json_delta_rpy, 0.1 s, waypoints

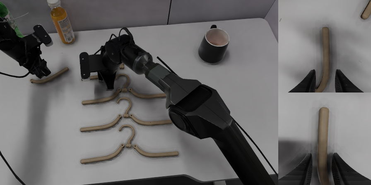R 468 78 18, 21 36 -91, 96 9 26, 25. L 477 256 62, 13 -22 -97, -85 -53 0, 25. Camera 6 -18 714, 49 -4 -87, -7 -100 0

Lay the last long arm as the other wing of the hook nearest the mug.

{"right": {"position": {"x": -0.1, "y": 0.5, "z": 0.8}, "rotation": {"roll": 0.0, "pitch": 0.1, "yaw": 0.1}, "grip": 0.26}, "left": {"position": {"x": -0.1, "y": -3.1, "z": -40.7}, "rotation": {"roll": 0.0, "pitch": 0.1, "yaw": -0.5}, "grip": 0.26}}
